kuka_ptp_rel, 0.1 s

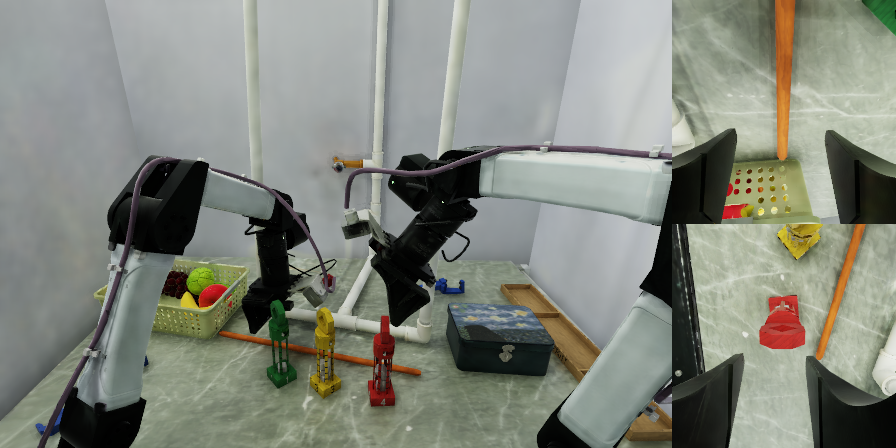R joints 39 78 74 -63 -26 -44, 187 -87 190, 1 56 -83, 100 -2 0, 43. L joints -28 117 92 -69 5 76, 334 161 61, -9 -5 -99, -97 21 7, 64. Camera -321 -11 520, 94 3 -35, 3 -100 0

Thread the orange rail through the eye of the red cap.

R: PTP_REL {A1 0.08, A2 -0.06, A3 0.07, A4 0.17, A5 0.28, A6 0.02}
R: GRIP(43.7)
L: PTP_REL {A1 0.03, A2 -0.06, A3 -0.03, A4 0.10, A5 0.02, A6 -0.14}
L: GRIP(64.3)
